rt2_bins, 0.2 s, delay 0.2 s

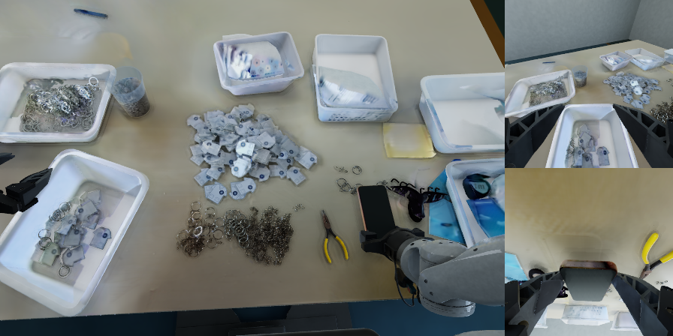R 279 -298 40, 51 0 -86, 0 100 0, 72. L 364 406 283, 76 -31 -57, -39 -92 -3, 79. Camera 95 17 799, 43 -2 -90, -5 -100 0

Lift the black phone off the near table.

0 127 128 127 128 129 128 71 128 128 128 128 128 128 0
